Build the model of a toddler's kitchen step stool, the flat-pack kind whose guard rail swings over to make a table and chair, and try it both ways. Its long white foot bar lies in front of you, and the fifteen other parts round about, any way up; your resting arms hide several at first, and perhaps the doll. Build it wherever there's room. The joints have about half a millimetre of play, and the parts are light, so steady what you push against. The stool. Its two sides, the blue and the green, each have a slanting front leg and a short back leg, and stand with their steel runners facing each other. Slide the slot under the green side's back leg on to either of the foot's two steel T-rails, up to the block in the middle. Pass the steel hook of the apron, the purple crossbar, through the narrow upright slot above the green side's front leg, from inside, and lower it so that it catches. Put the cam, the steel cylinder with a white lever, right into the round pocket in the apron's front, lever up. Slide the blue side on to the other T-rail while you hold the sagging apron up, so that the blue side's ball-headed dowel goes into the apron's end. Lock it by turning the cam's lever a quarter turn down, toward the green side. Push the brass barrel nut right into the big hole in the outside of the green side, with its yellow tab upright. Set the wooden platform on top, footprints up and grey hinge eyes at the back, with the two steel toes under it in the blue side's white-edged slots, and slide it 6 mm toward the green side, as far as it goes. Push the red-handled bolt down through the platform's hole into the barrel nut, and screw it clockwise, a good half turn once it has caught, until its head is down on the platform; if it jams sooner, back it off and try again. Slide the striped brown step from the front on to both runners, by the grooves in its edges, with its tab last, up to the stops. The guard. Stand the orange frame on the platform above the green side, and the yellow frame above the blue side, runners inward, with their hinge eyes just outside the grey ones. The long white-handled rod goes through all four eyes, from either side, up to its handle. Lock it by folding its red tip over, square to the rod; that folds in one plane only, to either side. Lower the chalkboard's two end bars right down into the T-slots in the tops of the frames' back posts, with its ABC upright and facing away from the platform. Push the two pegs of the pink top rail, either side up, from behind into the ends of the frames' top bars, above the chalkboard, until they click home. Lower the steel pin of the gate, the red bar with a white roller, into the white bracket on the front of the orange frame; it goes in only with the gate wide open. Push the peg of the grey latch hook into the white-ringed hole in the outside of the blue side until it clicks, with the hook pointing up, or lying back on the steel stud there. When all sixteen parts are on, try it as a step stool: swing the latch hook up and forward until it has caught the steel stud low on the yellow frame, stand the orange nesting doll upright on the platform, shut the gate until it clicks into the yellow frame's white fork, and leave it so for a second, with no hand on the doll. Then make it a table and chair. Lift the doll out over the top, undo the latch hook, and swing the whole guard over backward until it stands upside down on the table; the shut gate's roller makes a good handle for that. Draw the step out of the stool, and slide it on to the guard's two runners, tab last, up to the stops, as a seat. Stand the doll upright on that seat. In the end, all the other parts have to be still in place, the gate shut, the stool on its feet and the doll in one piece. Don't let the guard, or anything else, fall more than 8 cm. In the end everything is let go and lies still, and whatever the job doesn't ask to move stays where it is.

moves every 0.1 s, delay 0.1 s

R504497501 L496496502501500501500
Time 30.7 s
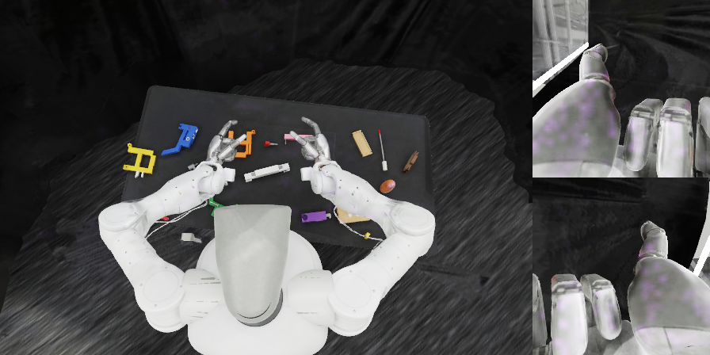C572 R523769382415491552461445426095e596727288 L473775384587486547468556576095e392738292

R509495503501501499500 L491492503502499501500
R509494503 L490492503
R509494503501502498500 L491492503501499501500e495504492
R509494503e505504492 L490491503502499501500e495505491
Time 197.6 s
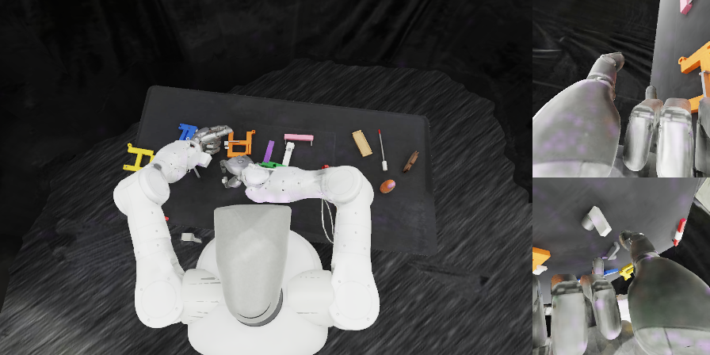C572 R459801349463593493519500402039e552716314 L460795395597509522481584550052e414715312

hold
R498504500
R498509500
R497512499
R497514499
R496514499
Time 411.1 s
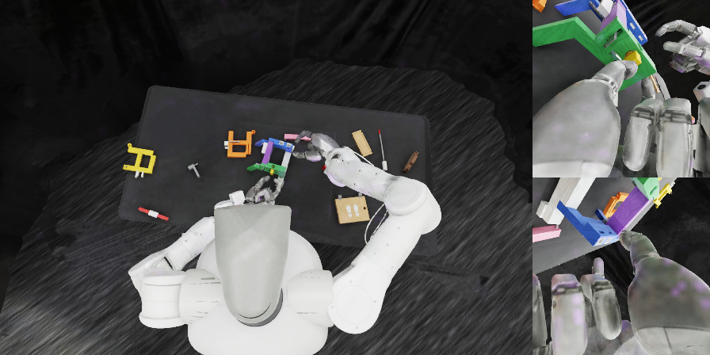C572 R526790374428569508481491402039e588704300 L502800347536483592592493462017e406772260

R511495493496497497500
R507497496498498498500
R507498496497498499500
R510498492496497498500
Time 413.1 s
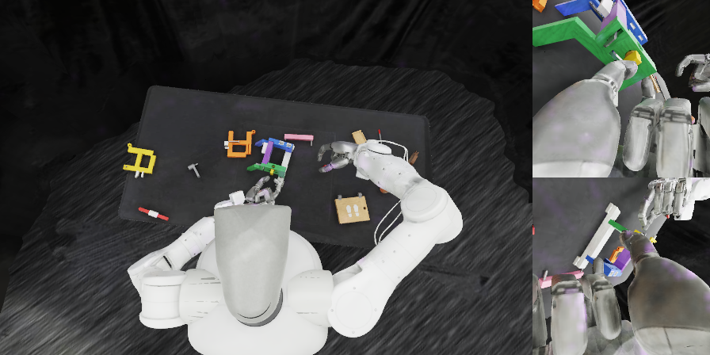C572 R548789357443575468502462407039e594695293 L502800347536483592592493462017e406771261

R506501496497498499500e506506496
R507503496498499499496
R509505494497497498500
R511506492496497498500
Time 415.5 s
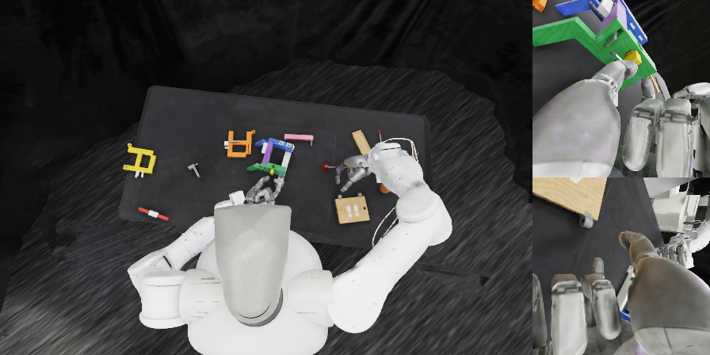C572 R568803341464568436514436424038e595707294 L502800347536483592592493462017e406771261

R503503498499499499500
R503503498498499499500
R503503498
R502503498e503507496
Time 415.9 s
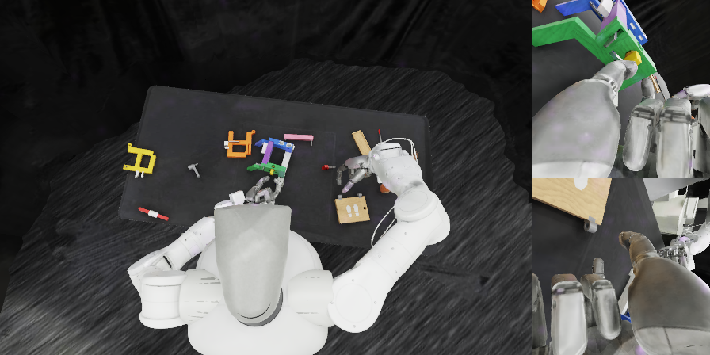C572 R570804340465567434515435426038e594708294 L502800347536483592592493462017e406771261

R501502499500499500500e505507495
R502502499
R501502498499499499500
R502503498
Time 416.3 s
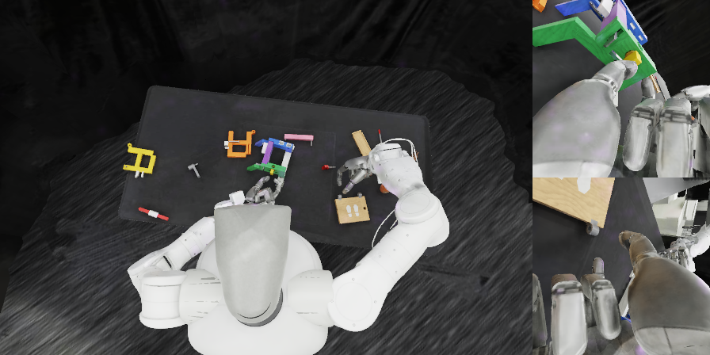C572 R570805340466567433516434426038e595710293 L502800347536483592592493462017e406771261

R502503499
R502503499499500500500 Le497498504
R502503499 Le497498504
R502503498499499499500e502507497
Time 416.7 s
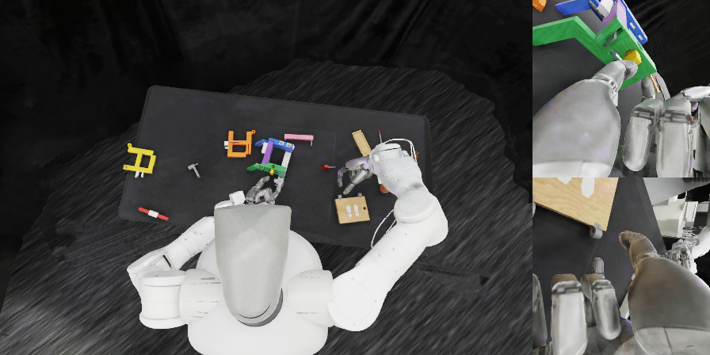C572 R571806339467566433515433427038e595711294 L502800347536483592592493462017e405771261

R502503498e502507497
R501502499
hold
hold
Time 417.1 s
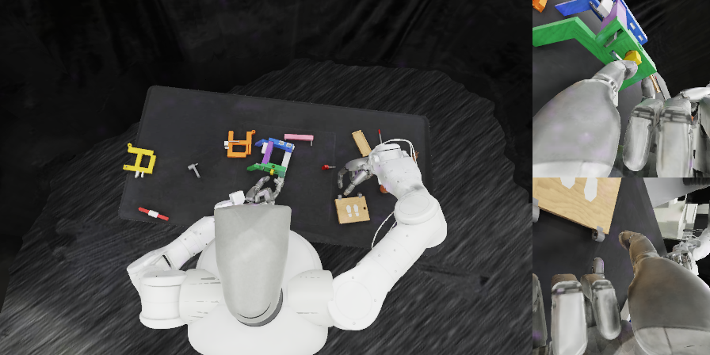C572 R572807339468566432516433428038e595712293 L502800347536483592592493462017e405771261

hold
hold
R499505497
R498509495
R498510494
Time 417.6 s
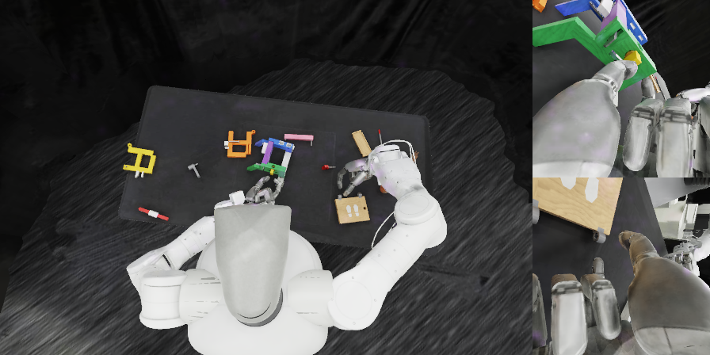C572 R571808338468566432516433428038e595713293 L502800347536483592592493462017e405771262

R497511493
R496512493
R498507496
R498505497
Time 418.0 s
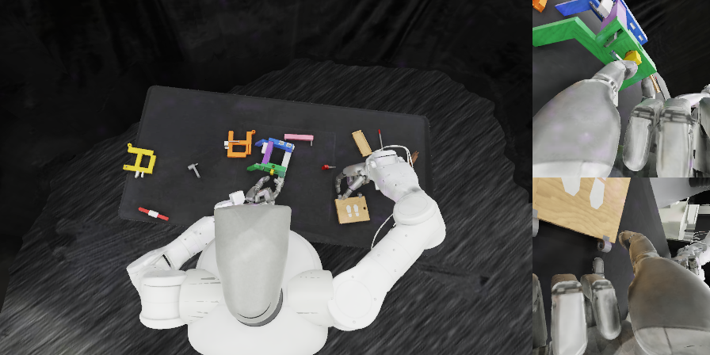C572 R570813335468566432515433428038e595715293 L502800347536483592592493462017e405771262

R498506496
R498505497e503508496
R498504499e502508496
R499503499499500500492
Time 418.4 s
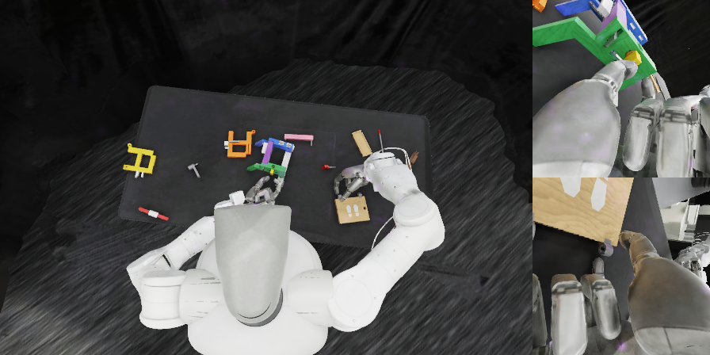C572 R569815334468566432516433428038e596716292 L502800347536483592592493462017e405771262

R499503499499500500492
R498502500500500500492
R498502500
R498502500500500500494
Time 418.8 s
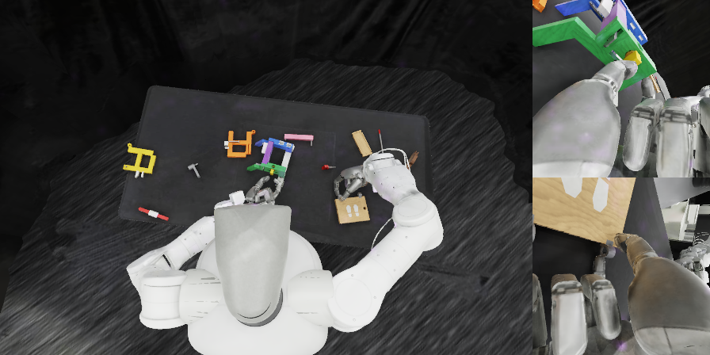C572 R569816334468566432515432428026e596718292 L502800347536483592592493462017e405771262

R498502500
R499502500
hold
R499500500500500500481e502504496
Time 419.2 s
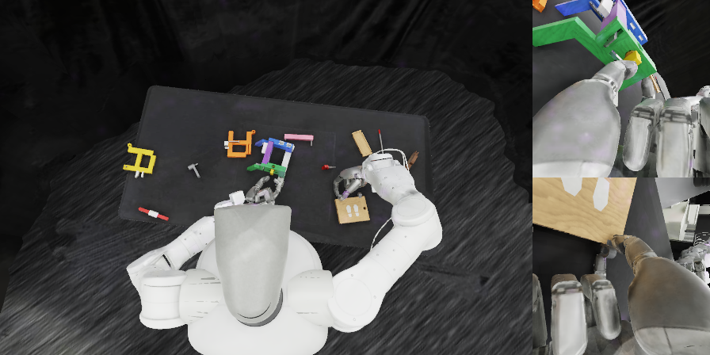C572 R568817334468565431515432428020e595718292 L502800347536483592592493462017e405771262

R499500500500500500481e502504496
R501501500500500500489
R500500500500500500490
R500500500500500500490
